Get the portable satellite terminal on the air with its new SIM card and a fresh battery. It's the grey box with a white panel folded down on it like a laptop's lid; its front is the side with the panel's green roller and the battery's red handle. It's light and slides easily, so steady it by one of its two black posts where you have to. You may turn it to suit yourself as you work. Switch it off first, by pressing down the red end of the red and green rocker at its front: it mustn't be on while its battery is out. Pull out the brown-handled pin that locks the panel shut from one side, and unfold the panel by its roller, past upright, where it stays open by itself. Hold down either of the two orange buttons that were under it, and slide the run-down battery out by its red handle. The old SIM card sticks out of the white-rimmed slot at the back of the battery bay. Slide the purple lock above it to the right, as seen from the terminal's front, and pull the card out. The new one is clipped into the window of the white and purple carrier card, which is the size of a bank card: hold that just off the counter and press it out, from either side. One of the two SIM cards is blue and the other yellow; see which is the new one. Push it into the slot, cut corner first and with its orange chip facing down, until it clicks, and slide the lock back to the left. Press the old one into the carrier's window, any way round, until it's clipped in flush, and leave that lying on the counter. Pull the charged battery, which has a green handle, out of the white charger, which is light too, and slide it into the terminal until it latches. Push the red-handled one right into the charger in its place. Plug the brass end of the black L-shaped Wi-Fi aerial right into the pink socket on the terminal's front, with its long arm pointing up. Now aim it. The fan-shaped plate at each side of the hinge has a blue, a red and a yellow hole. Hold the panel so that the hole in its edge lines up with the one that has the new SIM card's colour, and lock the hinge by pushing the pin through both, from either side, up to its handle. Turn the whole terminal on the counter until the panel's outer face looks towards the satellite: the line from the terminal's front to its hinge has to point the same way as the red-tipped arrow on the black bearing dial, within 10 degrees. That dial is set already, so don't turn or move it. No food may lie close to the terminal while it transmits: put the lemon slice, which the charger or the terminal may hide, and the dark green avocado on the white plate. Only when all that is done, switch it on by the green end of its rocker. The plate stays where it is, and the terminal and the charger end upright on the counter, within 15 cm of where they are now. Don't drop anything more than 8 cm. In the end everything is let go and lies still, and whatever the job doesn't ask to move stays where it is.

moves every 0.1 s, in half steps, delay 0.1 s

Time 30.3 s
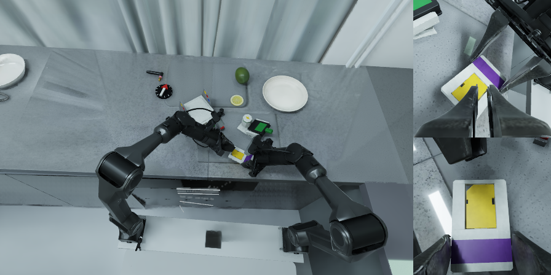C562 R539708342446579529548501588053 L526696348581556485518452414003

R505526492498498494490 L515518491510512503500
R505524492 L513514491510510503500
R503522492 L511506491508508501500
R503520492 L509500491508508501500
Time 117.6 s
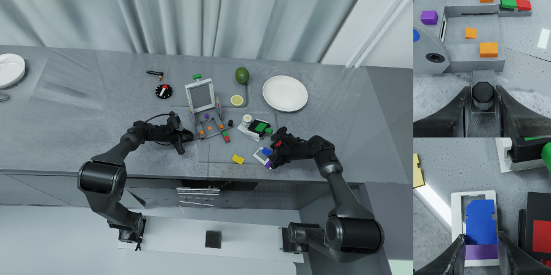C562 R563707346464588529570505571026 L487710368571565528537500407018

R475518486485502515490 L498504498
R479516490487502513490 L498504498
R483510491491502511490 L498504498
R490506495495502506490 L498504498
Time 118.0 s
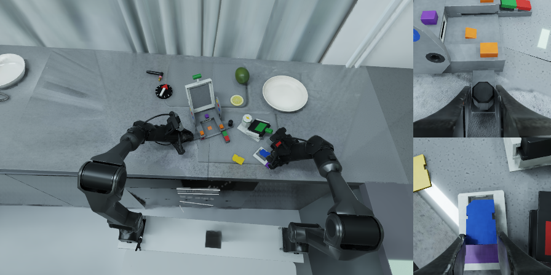C562 R561709345460588526570511570026 L487710368571565528537500407018

R496502498 L498504498
L498504498
L498504498
L498504498
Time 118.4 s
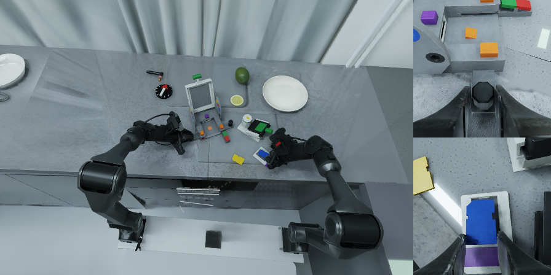C562 R560709345458587525571514569026 L487710368571565528537500407018

L498504498
R500506500 L498504498
R502512498 L498504498
R502514498 L498504498
R502516500 L498504498
R502516504 L498504498
R504518506 L498504498
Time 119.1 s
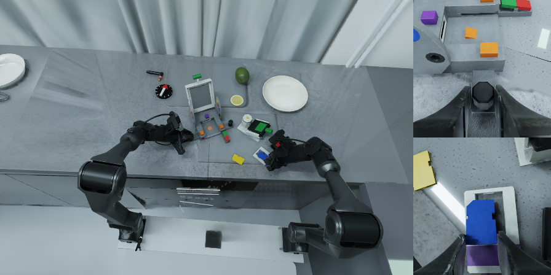C562 R560711343457587523570516569026 L487710368571565528537500407018

R504512506 L498504498
R504508504 L496504498
R504506502 L498504498
R504506500 L498504498
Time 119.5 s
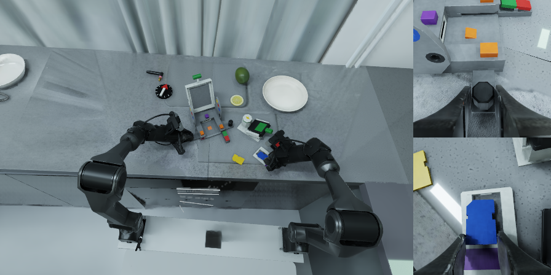C562 R560713344457587524570515569026 L487710368571565528537500407018

R504506500 L498504498
R504506500 L498504498
R502506500 L498504498
R502504500 L498504498
R502504498 L498504498
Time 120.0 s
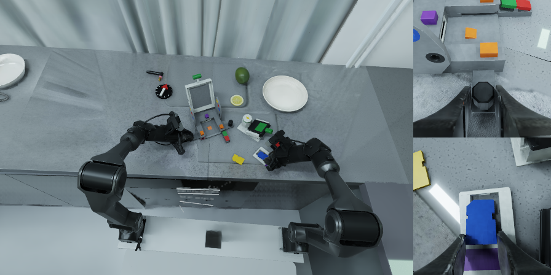C562 R560713344457587525571515569027 L487710368571565528537500407018

R500504498 L498504498
L498504498
L498504498
L498504498
L498504498
L498504498
R502502502 L498504498
R504502506 L498504498
R507502507 L498504498
R507500509 L498504498
R505502510505498494490 L498504498
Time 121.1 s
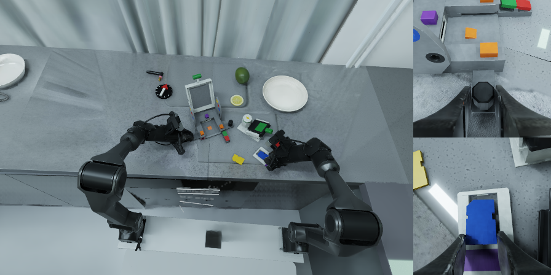C562 R560713345457587525570514570027 L487710368571565528537500407018

R503502510513496487490 L498504498
R501504510519496482490 L498504498
R501504508520494480490 L498504498
R497502508515498487490 L498504498
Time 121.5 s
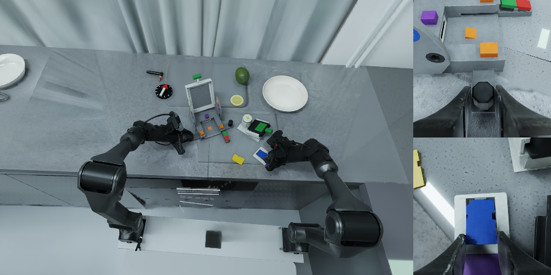C562 R560713346461587529568506573027 L487710368571565528537500407018

R493502509509500493490 L498504498
R495502506 L498504498
R498502504 L498504498
L498504498
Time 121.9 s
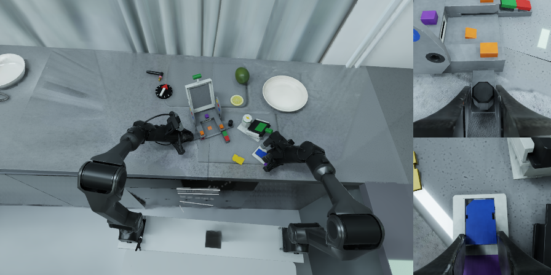C562 R559714347464587533568500573027 L487710368571565528537500407018

L498504498
L498504498
L498504498
L498504498
L498504498
L498504498
R500500500502500500514 L492496505500498500490
R500500502502500500510 L487490509
R496486504502500502508 L479490514500494500490
